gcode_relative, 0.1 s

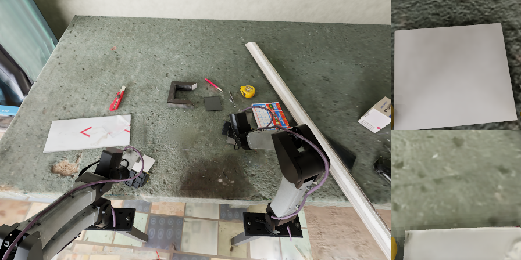R 403 -214 17, 68 -13 -73, -22 -98 -3, 94. L 192 226 15, 52 -31 -80, -48 -88 3, 94. Camera -125 -12 835, 53 0 -84, 3 -100 2

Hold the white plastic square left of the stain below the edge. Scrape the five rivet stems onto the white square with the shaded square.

T1 G91 G1 X0.1 Y0.4 Z-0.5 A-0.5 B0.1 C0.0 S94.4
T2 G91 G1 X-0.3 Y-0.3 Z-0.4 A0.4 B-0.3 C0.0 S94.4
